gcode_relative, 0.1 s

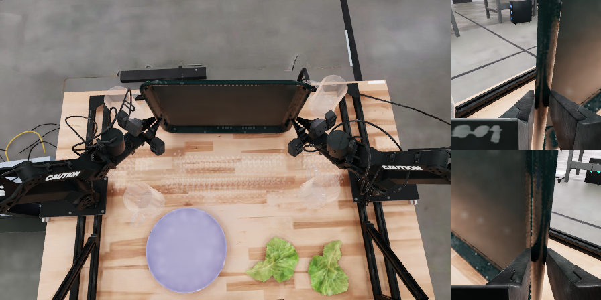R 202 -224 130, 78 56 -29, 58 -81 1, 12. L 227 220 128, 73 -62 -29, -65 -76 -1, 11. Camera -163 6 1003, 30 0 -95, -5 -100 -1

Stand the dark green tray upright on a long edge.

T1 G91 G1 X0.1 Y0.2 Z0.4 A0.0 B0.0 C0.0 S0.0
T2 G91 G1 X0.0 Y0.0 Z0.0 A0.0 B0.0 C0.0 S42.0
